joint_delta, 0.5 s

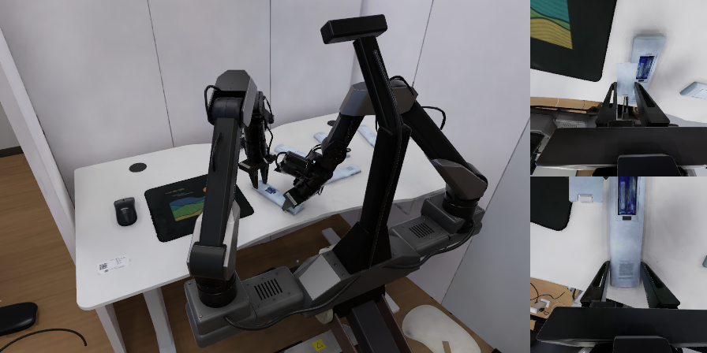R joints 64 132 -65 -4 -26 36, 240 35 13, 46 18 -87, 36 -93 0, 49. L joints -35 131 -97 53 -2 -55, 313 105 61, -10 -5 -99, 36 -93 1, 27. Camera -472 418 694, 75 -31 -59, -39 -92 0

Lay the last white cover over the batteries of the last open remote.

R501500500500500500487 L473575390534502466495
